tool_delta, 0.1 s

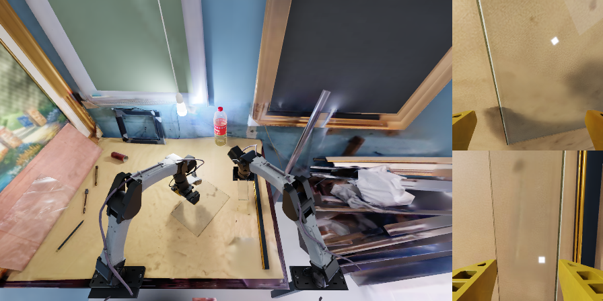R 92 814 539, 2 95 30, 100 -2 -1, 52. L -194 844 436, 11 97 -21, 79 -21 -58, 94. Camera 888, 0 74 67, 100 0 0

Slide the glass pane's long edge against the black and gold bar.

R500501497500501500495 L495500516500497499500
